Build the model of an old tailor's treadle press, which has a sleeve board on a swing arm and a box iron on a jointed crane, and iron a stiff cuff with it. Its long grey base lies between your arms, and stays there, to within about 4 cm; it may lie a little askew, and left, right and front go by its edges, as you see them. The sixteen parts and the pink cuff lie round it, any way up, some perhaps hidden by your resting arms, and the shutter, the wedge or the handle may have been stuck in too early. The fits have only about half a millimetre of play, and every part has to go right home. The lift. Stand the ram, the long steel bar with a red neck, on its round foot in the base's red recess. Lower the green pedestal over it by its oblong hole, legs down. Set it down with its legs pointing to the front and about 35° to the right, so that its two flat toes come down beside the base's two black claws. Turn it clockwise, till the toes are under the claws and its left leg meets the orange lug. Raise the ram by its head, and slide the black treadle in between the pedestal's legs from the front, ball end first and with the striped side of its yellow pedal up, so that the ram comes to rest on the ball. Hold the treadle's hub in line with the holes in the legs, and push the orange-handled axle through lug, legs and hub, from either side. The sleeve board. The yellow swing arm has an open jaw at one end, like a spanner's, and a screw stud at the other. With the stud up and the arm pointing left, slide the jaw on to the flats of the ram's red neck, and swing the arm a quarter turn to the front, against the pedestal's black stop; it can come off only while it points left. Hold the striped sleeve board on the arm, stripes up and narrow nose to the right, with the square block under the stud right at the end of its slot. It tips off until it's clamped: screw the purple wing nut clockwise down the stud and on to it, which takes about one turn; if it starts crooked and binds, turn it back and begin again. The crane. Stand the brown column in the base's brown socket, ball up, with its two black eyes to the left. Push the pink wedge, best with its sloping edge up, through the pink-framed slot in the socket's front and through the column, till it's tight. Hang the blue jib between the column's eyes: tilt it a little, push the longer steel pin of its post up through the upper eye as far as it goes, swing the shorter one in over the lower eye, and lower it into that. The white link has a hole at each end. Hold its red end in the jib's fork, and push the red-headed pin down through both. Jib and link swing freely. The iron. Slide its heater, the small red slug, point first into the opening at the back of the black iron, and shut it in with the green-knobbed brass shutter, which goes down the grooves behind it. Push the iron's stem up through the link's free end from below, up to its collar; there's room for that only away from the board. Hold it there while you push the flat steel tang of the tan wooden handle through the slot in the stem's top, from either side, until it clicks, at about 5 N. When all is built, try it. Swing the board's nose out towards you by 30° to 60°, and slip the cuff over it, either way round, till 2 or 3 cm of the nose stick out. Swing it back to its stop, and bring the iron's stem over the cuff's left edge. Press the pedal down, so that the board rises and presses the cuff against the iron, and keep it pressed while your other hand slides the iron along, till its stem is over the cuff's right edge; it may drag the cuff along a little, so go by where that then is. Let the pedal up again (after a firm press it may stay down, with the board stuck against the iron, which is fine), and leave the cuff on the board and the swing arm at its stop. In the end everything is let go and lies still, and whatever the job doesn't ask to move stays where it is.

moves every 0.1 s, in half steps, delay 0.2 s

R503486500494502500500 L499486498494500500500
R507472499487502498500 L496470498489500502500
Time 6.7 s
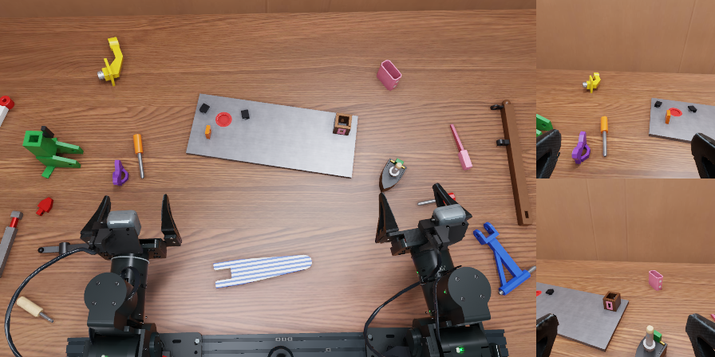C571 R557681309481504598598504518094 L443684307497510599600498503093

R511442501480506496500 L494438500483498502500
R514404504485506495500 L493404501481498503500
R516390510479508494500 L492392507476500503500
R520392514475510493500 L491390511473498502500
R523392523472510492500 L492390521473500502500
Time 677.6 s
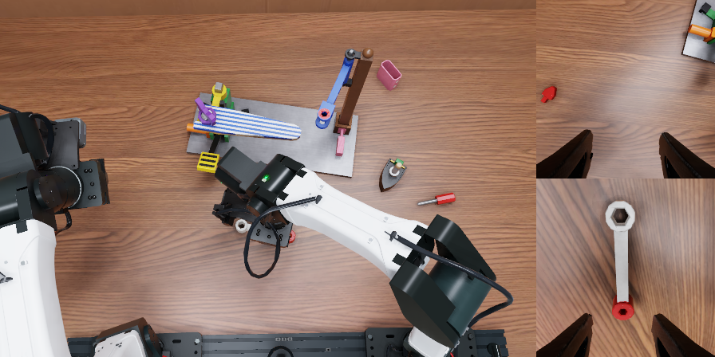C571 R502710300500600501523499597045 L426674312498590543600498510046

L483476499505494506500
L483476499505494506500
L483476499505494506500
L483476499505494506500
L487480498504496505500
L493488498
L496492498
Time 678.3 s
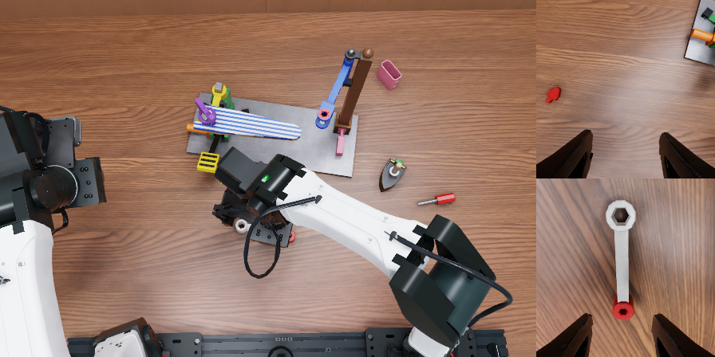C571 R502710300500600501523499597045 L425672312496589545599499511046

L499494498
L499494498
L499494498
L499494498
L499494498
L499494498
L499494498
L499496498
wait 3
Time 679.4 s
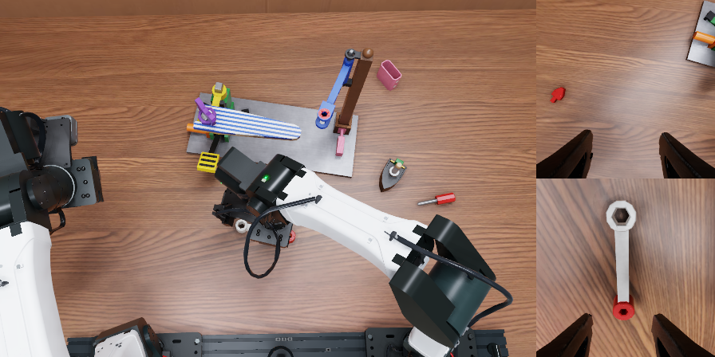C571 R502710300500600501523499597045 L424671312495589545599499512047

hold
R500516500
R498530501
R502546499500498497500
R509554492498498494500
R516552488495498491500
R518544490496500493500
R516538491498500494500
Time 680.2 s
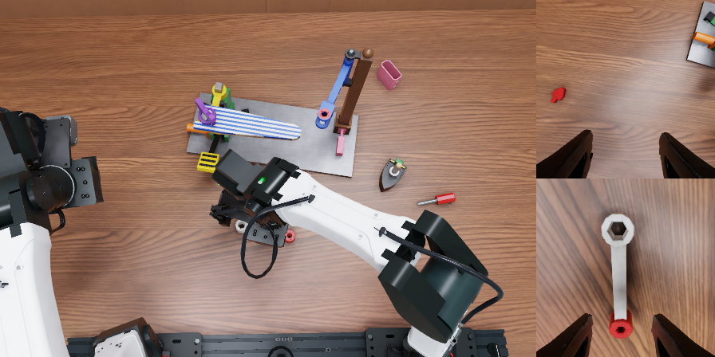C571 R500715301499600502522498598045 L424671312495589545599499512047

R516536491498500494500
R516534491498500494500
R516534491498500494500
R516532491498500494500
R518532490
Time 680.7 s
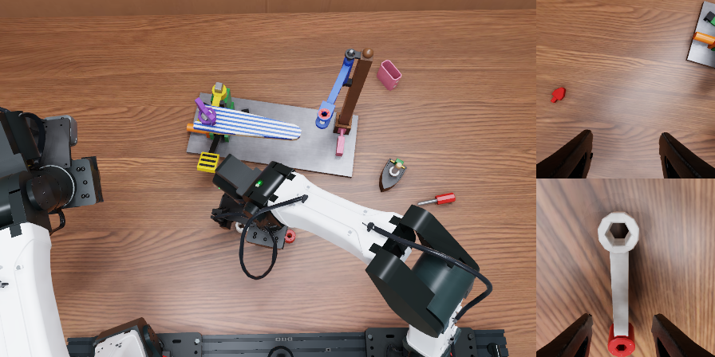C571 R500720301500600501522499598045 L424671312495589545599499512047

R518526490
R518522490
R516518491
R516518491
R516518491
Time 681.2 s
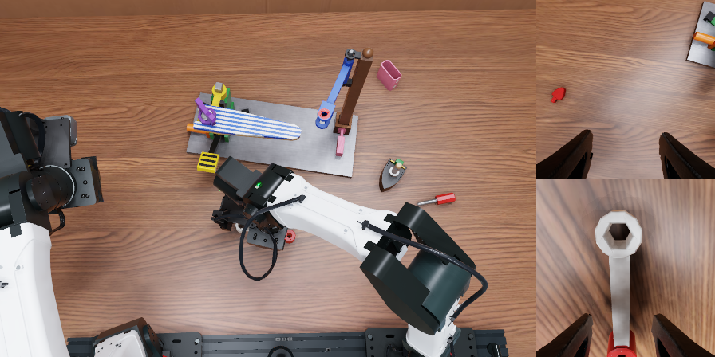C571 R500722300500600501522499598045 L424671312495589545599499512047

R516516491
R513512494
R507506499
R507504499
R507506499
R506504500
R506504500
R506504500
R506504500
R506504500
R506504500
R506504500
R506502500
R503502500
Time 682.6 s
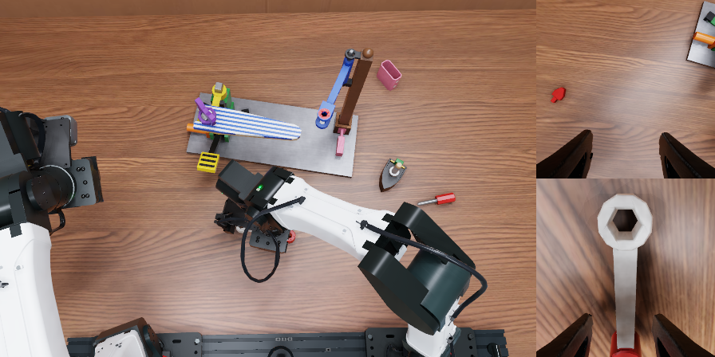C571 R502724299502600500522500598045 L424671312495589545599499512047

hold
R501500502503500500460
R501500502502500499460
R501498502502500499481
R500498500502500499490
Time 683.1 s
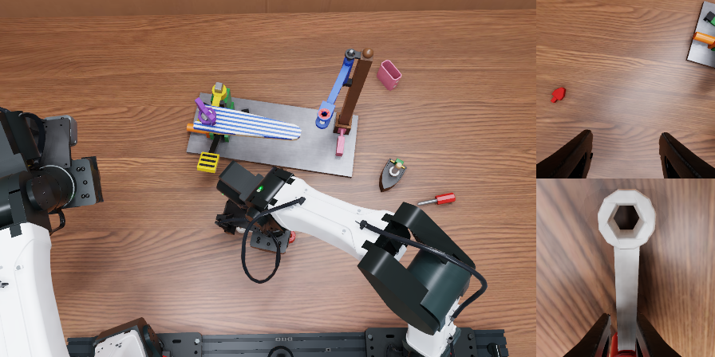C571 R502724299502600500522500598011 L424671312495589545599499512047

R500498500502500499490
R500498500502500499490
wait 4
R500478500
R500458500
R497442503
R488426513507500508490
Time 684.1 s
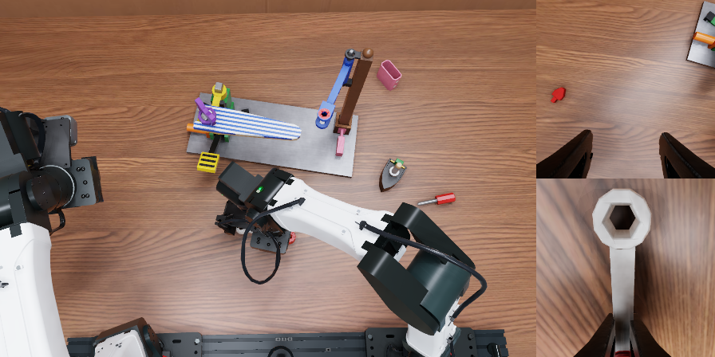C571 R503724298505600498521501598011 L424671312495589545599499512047

R482420521517492517490
R480416526527482524490
R487418525531474526490 L517498498497504497500
R497430518531468523490 L533498495496508493500
R508440515530466519490 L556496494494516487500
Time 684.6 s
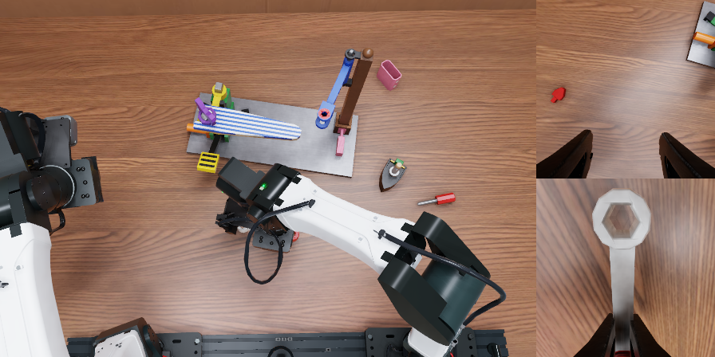C571 R502713300499600506515494599011 L425671312495589545599499512047

R509444513531466518490 L574490496493522483500
R509444513530466516490 L589484499493526477500
R510444515527468516490 L598482502493528474500
R508454512522474513490 L582488505495522476500
R508456512522476513490 L583490504490522474500
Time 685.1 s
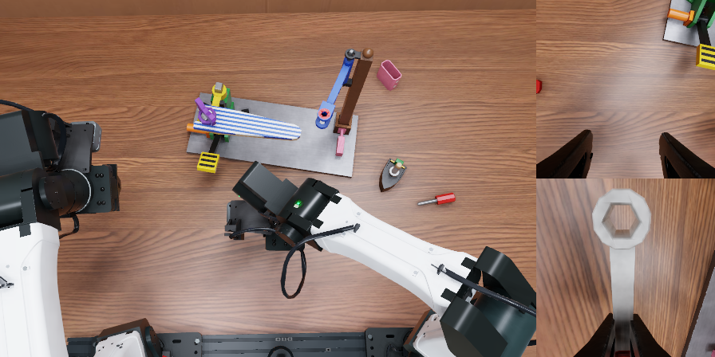C571 R503705301485597521498479598011 L435671309506592538600494500047

R510456515523476514490 L591488500489524472500
R510458515522478513490 L585488503490522474500
R509454513523478514490 L589488502490522474500
R509454513523476514490 L597488498488524471500
R509458511520478514490 L587488496489522472500
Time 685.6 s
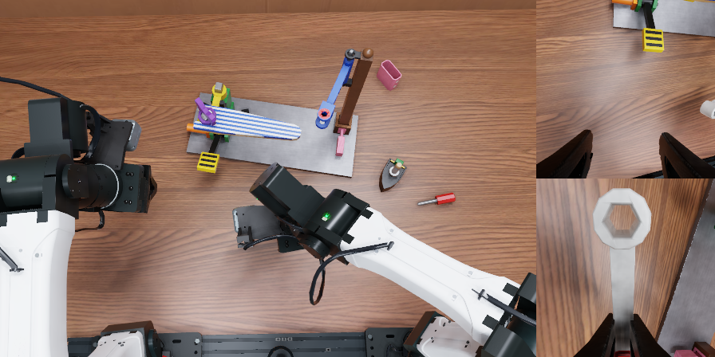C571 R503699303473591532484463592011 L451670307524593529597480484047

R508456509519476515490 L588488495489522472500
R505454506520474517490 L595486494486524472500
R504458505517476517490 L588486495488522474500
R503456503520474517490 L590486493486522472500
R503456503520472517490 L596484491485524471500
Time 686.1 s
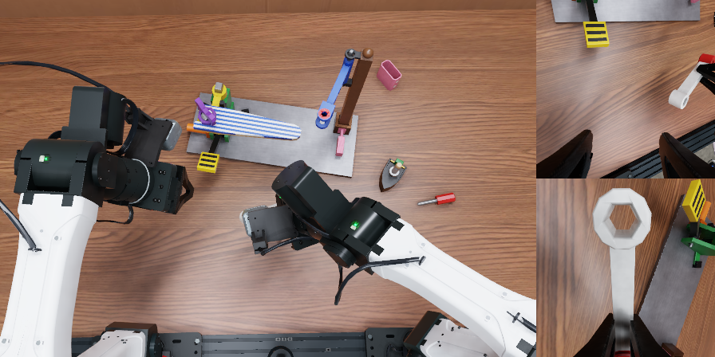C571 R505692306462584539475450583011 L467669306540590517589466471047

R504460502518474514490 L587486490485522473500
R501458502519474515490 L580488491483520475500
R500460500519474515490 L571486491485518476500
R502462499516474515490 L569486490487516476500
R500466497513478512490 L556486491489514481500
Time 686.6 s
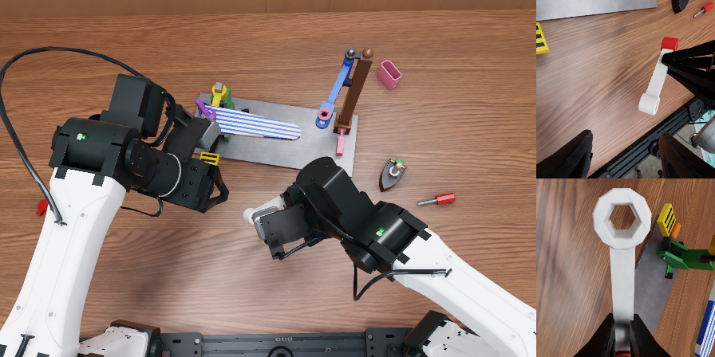C571 R506687308450576543468438572011 L480668305552585504580453462047

R499466498515478514490 L550486493491510484500
R499466498515480514490 L544488496491510487500
R502466499513480515490 L541490496491508487500
R500468497512482514490 L540492497492508488500
R500472494511484512490 L534492497494506490500
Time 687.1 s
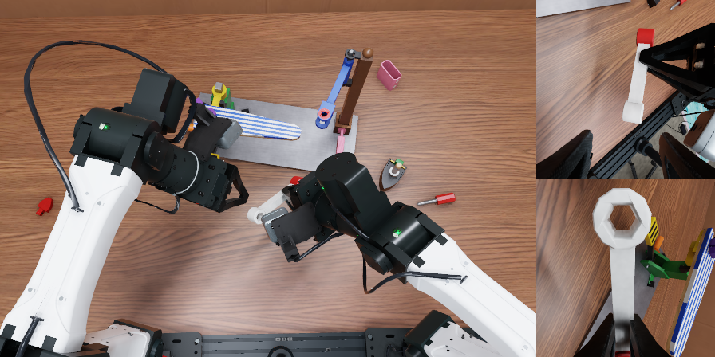C571 R506683309442569543464431563011 L487667303557582497574447459047

R500470494511484512490 L533492498494506490500
R500468497511486512490 L534490499494506490500
R500466497511486512490 L537490500494506490500
R499472496509488511490 L531492499494506490500
R499476496506492510490 L524492500495504491500
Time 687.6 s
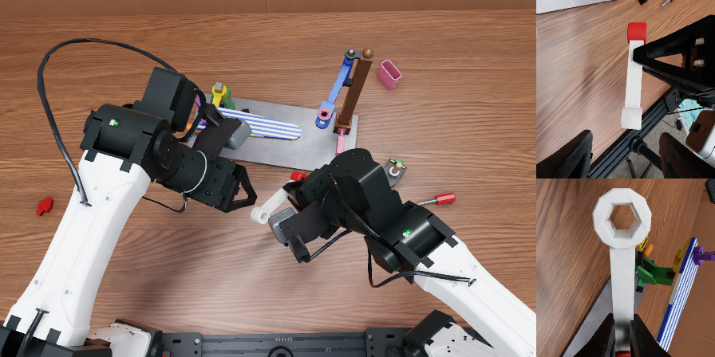C571 R506681309437565542462427557011 L490667303559581494572445458047

R500480494505494509490 L521492503496502493500
R502482496504496507490 L520492501496502493500
R503480497504496507490 L520494501496502493500
R502482499504498507490 L520494501496502493500
R502480499502498509490 L520494501496502493500
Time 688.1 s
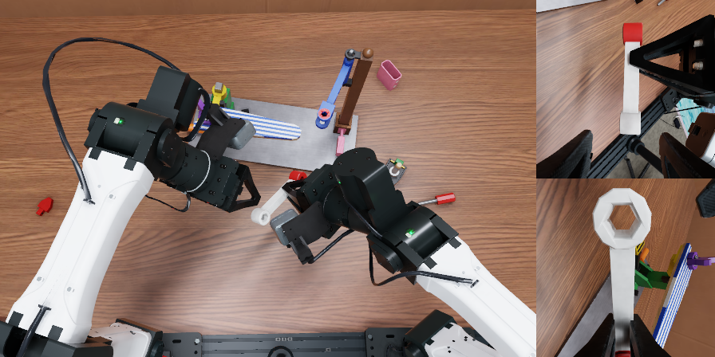C571 R506680309435564541461426555011 L491666303559580493571444458047

R502480499502498509490 L520494501496502493500
R500482497502498509490 L520494501496502493500
R500482497502498509490 L520494501496502493500
R502482499502498509490 L517494501498502494500
R503482497501498507490 L511496501
R503482497501498507490 L506496500
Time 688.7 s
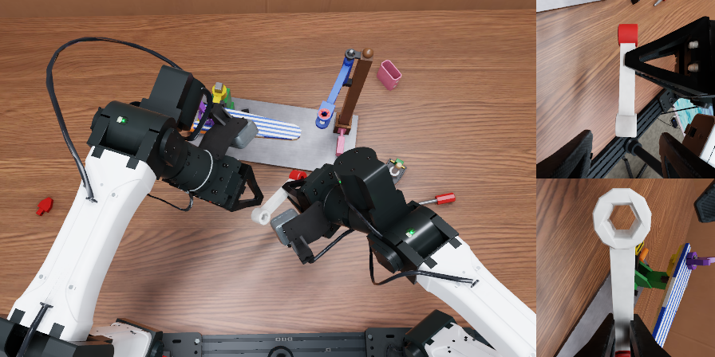C571 R506680309435564541462425554011 L493666303561579491569442458047

R500482497504498507490 L503498500
R500482497504498507490
R502482496502498506490
R502482496502498506490
R500482497504498507490
R500482497504498507490
R502482496502498506490
R502482496502498506490
R500482497504498507490
R500482497504498507490
R502482496502498506490
R502482496502498506490
R500482497504498507490 L506514500499500498500
R500482497504498507490 L511528501496500495500
R502482496502498506490 L516542494495500497500
R502482496502498506490 L517552486490500501500
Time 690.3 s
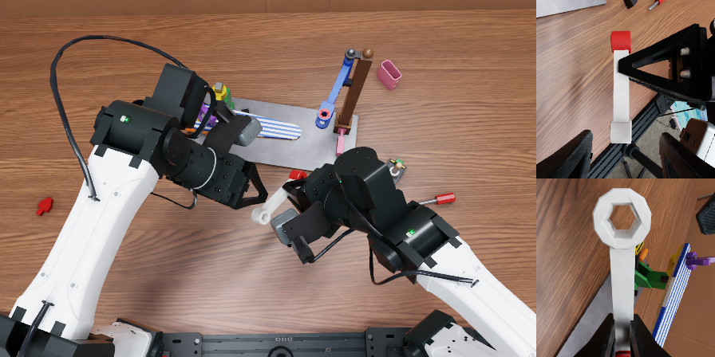C571 R506680309434564541462425554011 L495666304563577493567441456047

R502482496502498506490 L510540484490500501500
R502482496502498506490 L510534484491498502500
R502482496504498507490 L511534485491498502500
R503482497504498507490 L511532482491498502500
R502482496502498506490 L505530485493498504500
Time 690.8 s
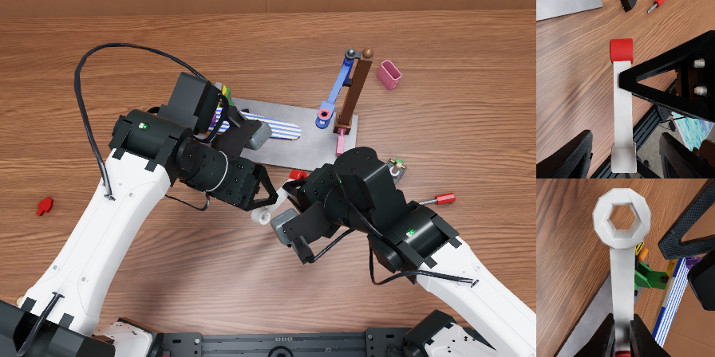C571 R506680309434563541462425554011 L499672304565576492566439456047

R500482497502498506490 L502530485493498504500
R500482497502498506490 L502528485494498505500
R500482497502498506490 L500526484494498505500
R502482499502498506490 L499526487495498504500
R502482499502498506490 L498528489495498504500
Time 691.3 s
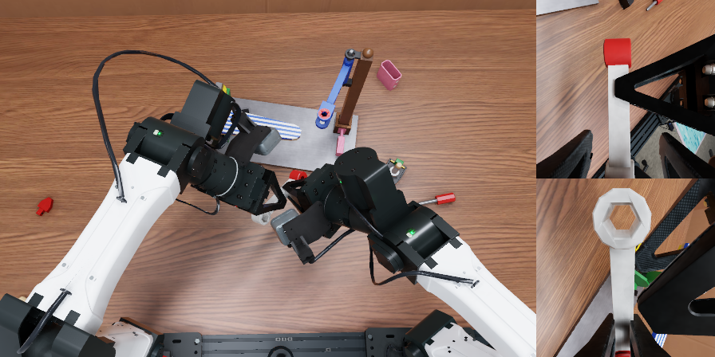C571 R506680309434563541462425554011 L502675303565576491566438457047

R500482497502498506490 L497524487494498505500
R502482499502498506490 L494520487494498505500
R502482499501498507490 L492518488497498505500
R500482497501498507490 L491518489497500505500
R500482497501498507490 L491518489497500505500
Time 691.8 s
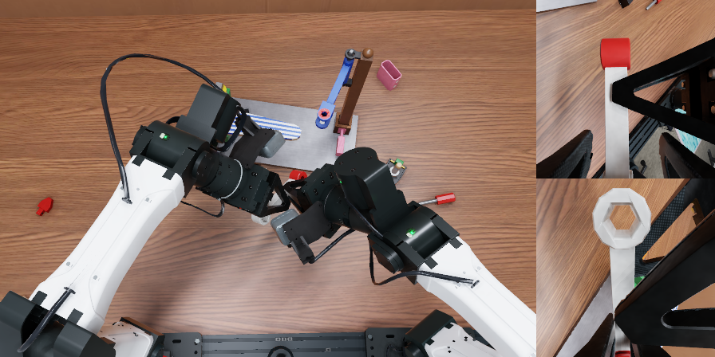C571 R506680309434563541462425554011 L503676303565575491566438457047

R500482497501498507490 L489518491497500505500
R502482499501498507490 L489518491497500505500
R502482499502498506490 L489518491497500505500
R500482497502498506490 L489518491497500505500
R500482497502498506490 L489516491497500505500
R500484497502498506490 L491514492
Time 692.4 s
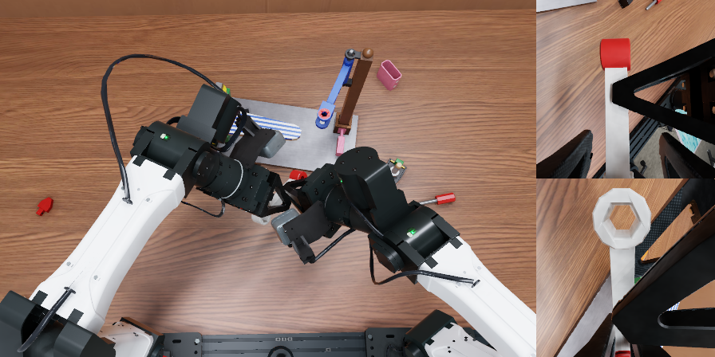C571 R506680309434563541462425554011 L503676303565575490566438458047

R500484497502498506490 L493510495
R502484499502498506490 L493508495
R502484499502498506490 L493508495
R502484499502498506490 L493508495
R502484499502498506490 L493508495
R502484499 L493506495
